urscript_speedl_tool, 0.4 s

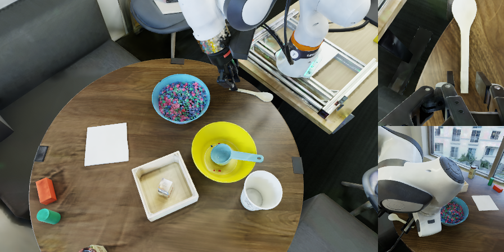R 160 648 498, 46 87 -15, -32 0 -95, 34. Camera 677, 1 89 46, 100 -1 0

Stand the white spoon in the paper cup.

speedl(in_tool([-0.016, 0.000, 0.025, 0.00, 0.00, 0.00]), a=5)
rq_move(157)
